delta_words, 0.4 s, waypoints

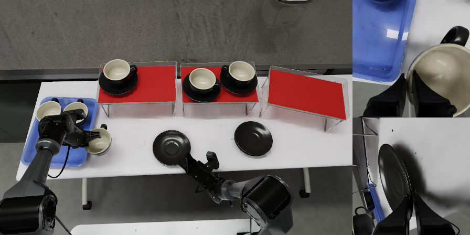R 58 910 303, -51 58 64, 36 82 -45, 6. L -310 815 334, 2 99 14, 98 -5 19, 8. Camera 936, 3 88 48, 100 -3 0

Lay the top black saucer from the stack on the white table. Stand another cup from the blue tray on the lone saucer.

R left 1 down 1 near 4 tipaway 0 open 13 L right 65 up 6 away 24 tipaway 3 cw 4 close 8
